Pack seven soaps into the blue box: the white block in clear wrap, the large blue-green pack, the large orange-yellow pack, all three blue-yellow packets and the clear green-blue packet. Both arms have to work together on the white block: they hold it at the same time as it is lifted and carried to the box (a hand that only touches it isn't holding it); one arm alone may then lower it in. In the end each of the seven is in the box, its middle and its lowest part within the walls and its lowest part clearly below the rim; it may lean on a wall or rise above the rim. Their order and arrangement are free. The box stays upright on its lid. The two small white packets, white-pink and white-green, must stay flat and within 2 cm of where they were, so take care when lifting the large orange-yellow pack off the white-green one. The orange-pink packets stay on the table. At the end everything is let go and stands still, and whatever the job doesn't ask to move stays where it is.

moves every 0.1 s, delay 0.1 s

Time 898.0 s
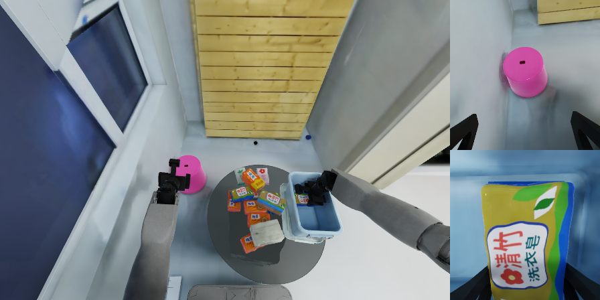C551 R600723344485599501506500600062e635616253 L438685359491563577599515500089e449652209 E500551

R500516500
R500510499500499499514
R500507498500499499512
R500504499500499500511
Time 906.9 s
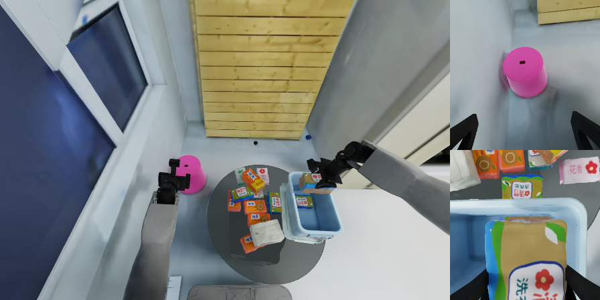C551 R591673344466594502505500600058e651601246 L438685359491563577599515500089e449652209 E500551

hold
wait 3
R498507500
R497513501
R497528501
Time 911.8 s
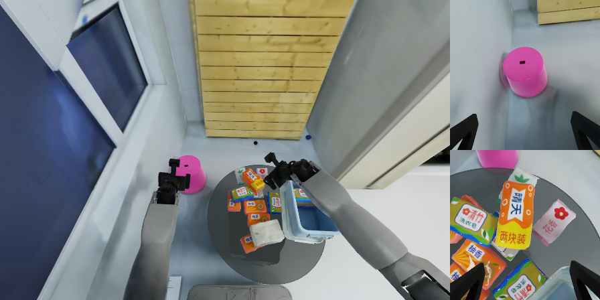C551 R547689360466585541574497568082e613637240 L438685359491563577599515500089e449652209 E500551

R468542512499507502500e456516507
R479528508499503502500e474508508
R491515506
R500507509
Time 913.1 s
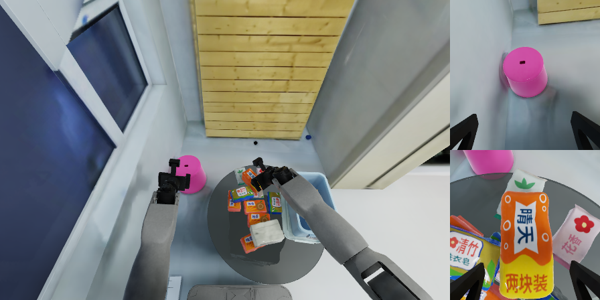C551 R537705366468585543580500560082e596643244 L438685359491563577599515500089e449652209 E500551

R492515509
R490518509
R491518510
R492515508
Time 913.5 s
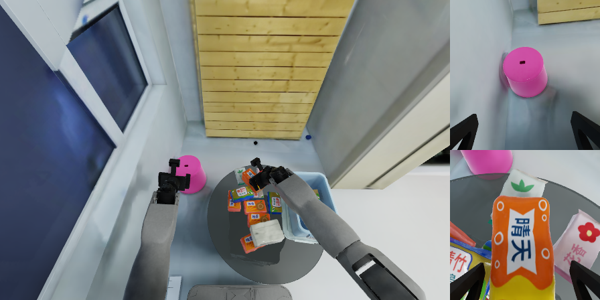C551 R535712369468584543579499561082e593643247 L438685359491563577599515500089e449652209 E500551

R494510506
R496505503500499500460
R497503501500499500460
R499502500500500500472
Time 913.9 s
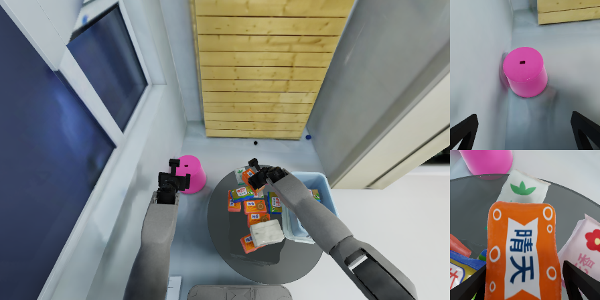C551 R533715371467585542579500561064e590642250 L438685359491563577599515500089e449652209 E500551

R500501501500500500480e504499503
R500502500500500500480e504499502
R501501501500500500480
R502501501
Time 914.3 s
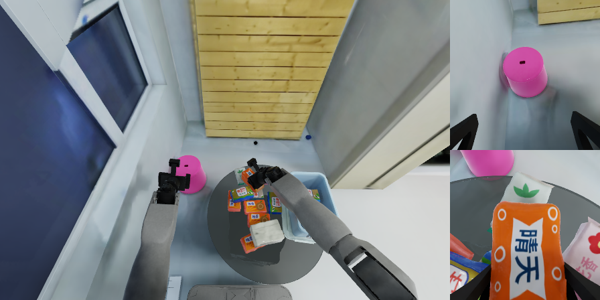C551 R532715371467585542579499562060e590642251 L438685359491563577599515500089e449652209 E500551

hold
R501493500
R503486501
R506475503
R506465507
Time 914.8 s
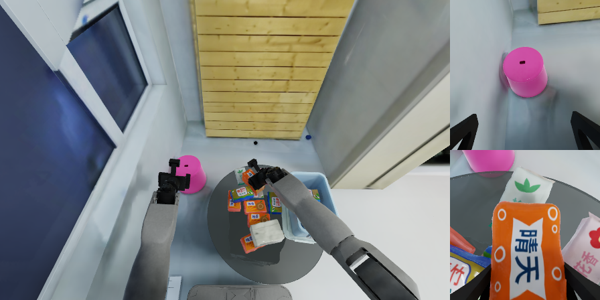C551 R533715369468586541579500562060e592642250 L438685359491563577599515500089e449652209 E500551

R506455509503497501490
R507453506503495501490
R515444500502489501490
R524436497502484500490
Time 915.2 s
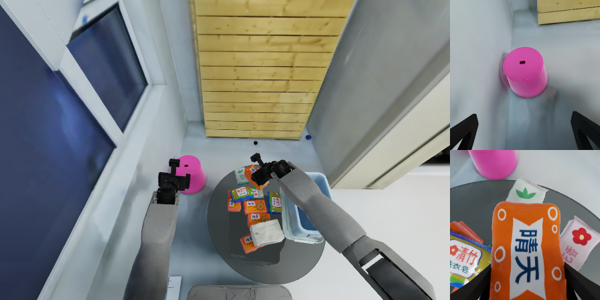C551 R535701369465585539575501566060e600639250 L438685359491563577599515500089e449652209 E500551

R534427495502480500490e572457515
R543420496503479499490e577448516
R554426489503476500490e581440510
R563432480503473500490e583435501
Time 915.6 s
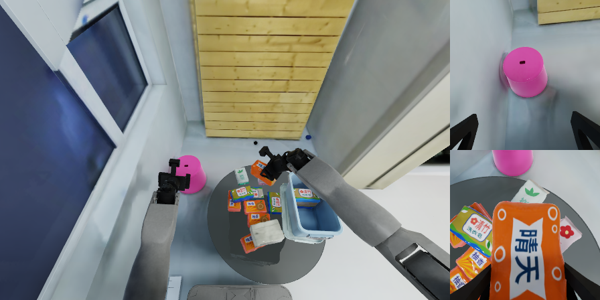C551 R543683365458585531560501580060e618629253 L438685359491563577599515500089e449652209 E500551

R578449471502471500490e582434490
R592463464501469499490e579434480
R602477459501468499490e573437473
R609487456501468499490e565441470
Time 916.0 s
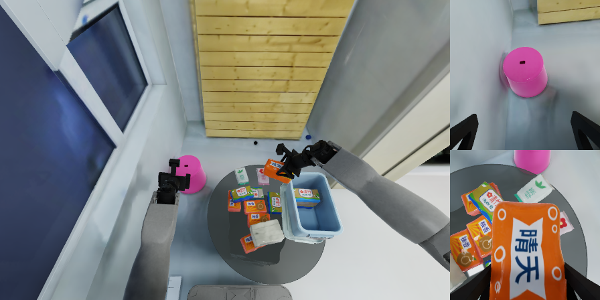C551 R558673359450584521539501592060e636615252 L438685359491563577599515500089e449652209 E500551

R602495459501471498490e553450471
R593502463500475498490e541460475
R572504474500483498490e527472482
R543503487500492498490
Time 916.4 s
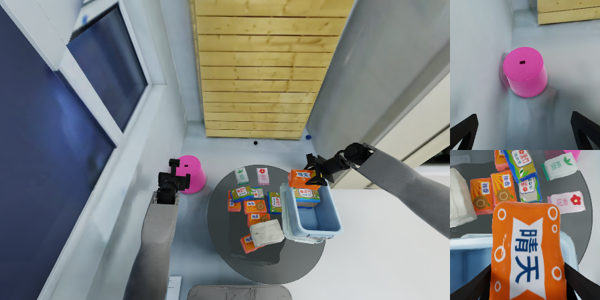C551 R586673346447585504509500600060e650602245 L438685359491563577599515500089e449652209 E500551

R511498500
R492494502501498503490
R492494503
R495494503
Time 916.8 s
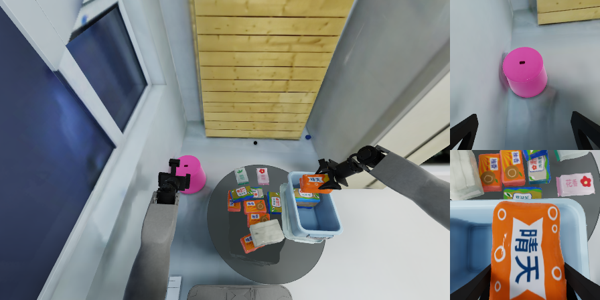C551 R594674344448586502504500600060e654599243 L438685359491563577599515500089e449652209 E500551

R497494504
R497494504
R497495503
R498497502
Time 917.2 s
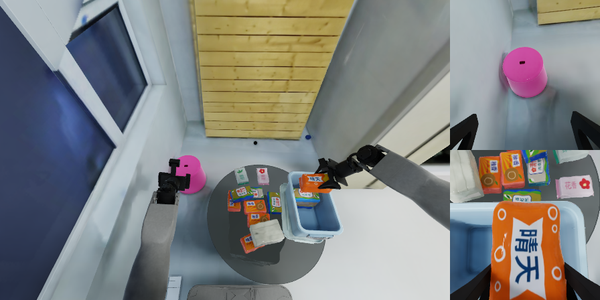C551 R594673344448585502504500600060e654599243 L438685359491563577599515500089e449652209 E500551

hold
hold
hold
R500506501
R500512501
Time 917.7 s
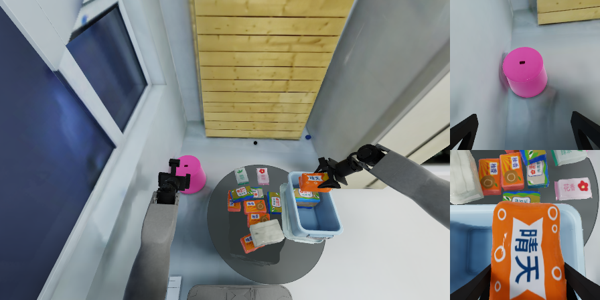C551 R593673345447585502504500600060e653599243 L438685359491563577599515500089e449652209 E500551

R500527500
R500539499
R499542498
R498538497
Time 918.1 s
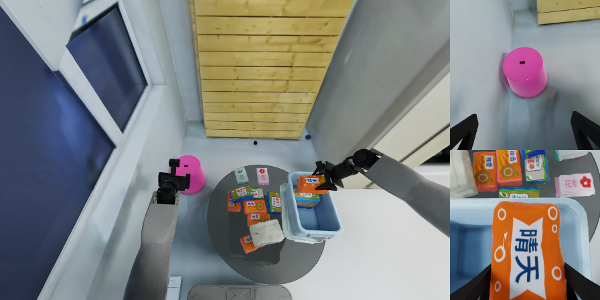C551 R594682345447585503504499600060e651602244 L438685359491563577599515500089e449652209 E500551

R498528499
R500521501
R501515500
R501513499
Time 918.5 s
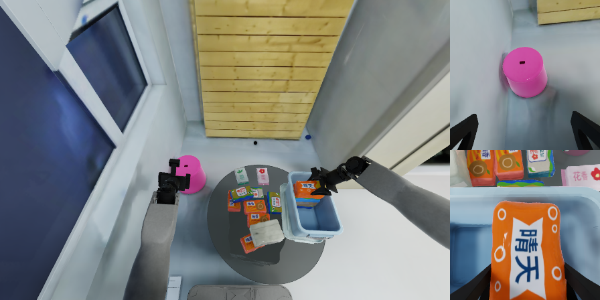C551 R593691345447585502504500600060e647607245 L438685359491563577599515500089e449652209 E500551

R500510498500501499514
R501508498500501499511
R500505498500501500510
R502507496
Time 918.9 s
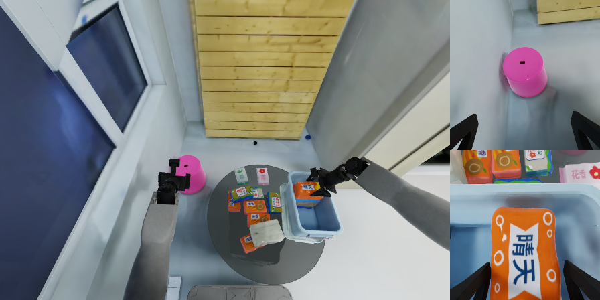C551 R593692346446584504505499600070e647608246 L438685359491563577599515500089e449652209 E500551

R502509495
R502508495
R502508495
R502506497
R501505498
R501504498
R501503499
R501502500
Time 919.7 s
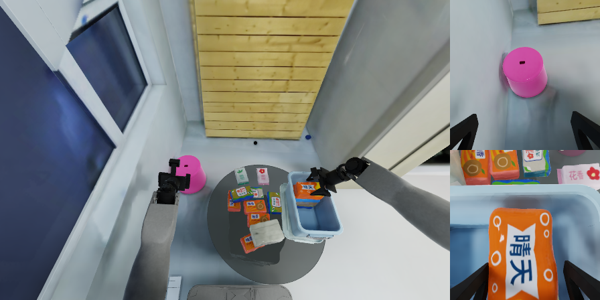C551 R593692346446584504505498600070e647608246 L438685359491563577599515500089e449652209 E500551

hold
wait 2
R500495500
R500489500
R498482500500499499500
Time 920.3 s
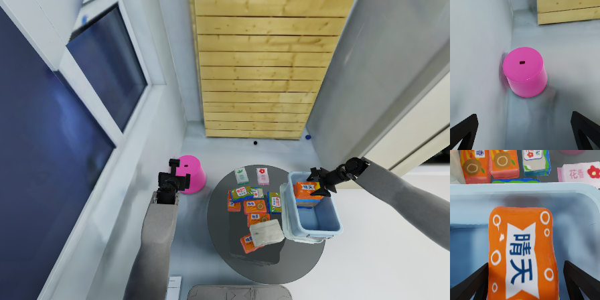C551 R593692346446584504505498600070e647607245 L438685359491563577599515500089e449652209 E500551

R498478499
R485481501500497497500
R472484505500496495500
R452486509500493493516
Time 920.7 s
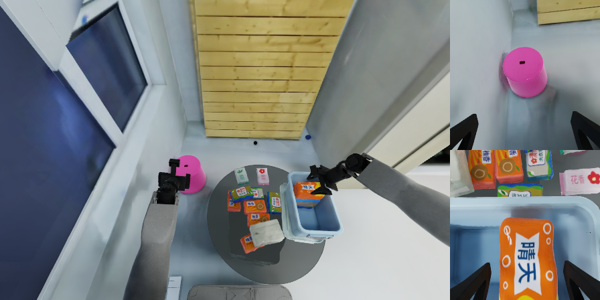C551 R590686346450587503504499600070e648606246 L438685359491563577599515500089e449652209 E500551

R435487509500491492516
R426490511501490491509
R425491513502490491500
R427495513503490491500
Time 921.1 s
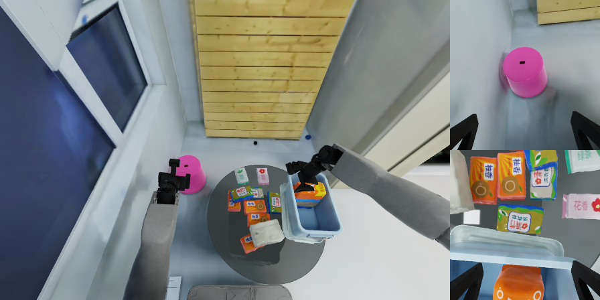C551 R568684348463593497493500600085e639609257 L438685359491563577599515500089e449652209 E500551

R428497512503490491500
R431508511502491491500e451518534
R436517511502492492500e447518531
R458516508501496495500
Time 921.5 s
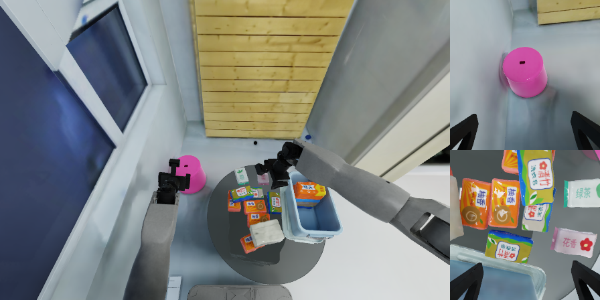C551 R543685352476597497480498598085e623614270 L438685359491563577599515500089e449652209 E500551

R462524503500496495500
R464532505501495494500
R471539505501496495500
R470534502501497499500
